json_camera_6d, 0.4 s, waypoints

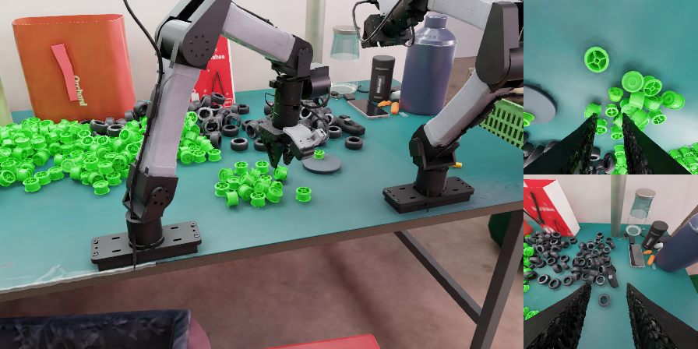R 282 -333 1150, -24 14 96, 96 -13 26, 49. L 43 -30 1039, -8 87 48, -80 23 -55, 36. Camera 547, 0 -88 -48
{"right": {"position": [0.282, -0.333, 1.150], "rotation": [-0.164, -0.981, 0.103, 0.956, -0.132, 0.263], "gripper": 0.049}, "left": {"position": [0.043, -0.030, 1.039], "rotation": [0.592, 0.434, -0.679, -0.801, 0.230, -0.552], "gripper": 0.036}}

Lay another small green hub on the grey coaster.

{"right": {"position": [0.281, -0.333, 1.150], "rotation": [-0.164, -0.981, 0.103, 0.956, -0.132, 0.263], "gripper": 0.050}, "left": {"position": [0.040, -0.014, 1.040], "rotation": [0.533, 0.410, -0.741, -0.839, 0.142, -0.525], "gripper": 0.036}}
